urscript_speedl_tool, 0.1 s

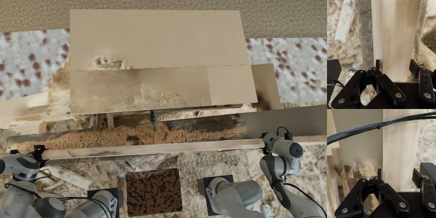R 634 1347 107, -1 98 18, 5 18 -98, 63. L -713 1345 33, 10 98 19, -5 -18 98, 62. Camera 1489, 1 97 24, 100 -1 0

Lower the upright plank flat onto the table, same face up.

speedl(in_tool([-0.007, -0.031, 0.001, -0.17, -0.02, -0.02]), a=5) # right
rq_move(46) # right
speedl(in_tool([-0.007, 0.037, 0.006, 0.17, 0.03, -0.01]), a=5) # left
rq_move(46) # left
